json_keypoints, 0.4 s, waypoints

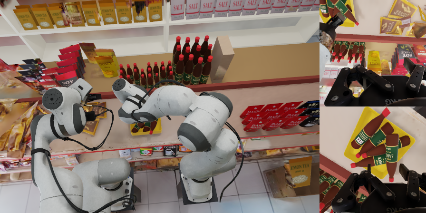R 382 91 173, 9 -13 -99, -52 84 -16, 68. L 349 305 411, 51 -1 -86, -4 100 -3, 88. Camera -161 -16 1234, 47 -3 -88, -8 -100 -1
{"right": {"points": [371.4, 106.6, 291.7, 405.3, 53.8, 180.3, 359.0, 127.6, 166.2]}, "left": {"points": [288.3, 305.7, 514.1, 347.0, 358.5, 408.9, 351.2, 251.1, 412.3]}}

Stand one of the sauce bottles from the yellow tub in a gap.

{"right": {"points": [383.6, 140.8, 272.5, 413.7, 87.8, 160.1, 361.3, 157.7, 147.8]}}
